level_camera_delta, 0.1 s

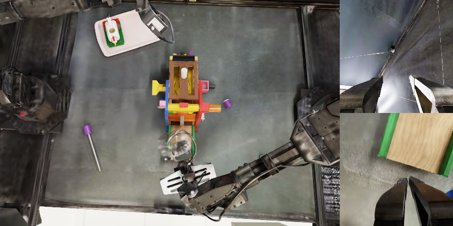R 34 832 43, -13 91 40, 96 1 29, 0. L 65 327 356, 94 -6 35, -27 51 82, 45. Camera 863, 0 97 25, 100 0 0

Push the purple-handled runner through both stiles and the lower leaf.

R500500500 L494480475511509495501
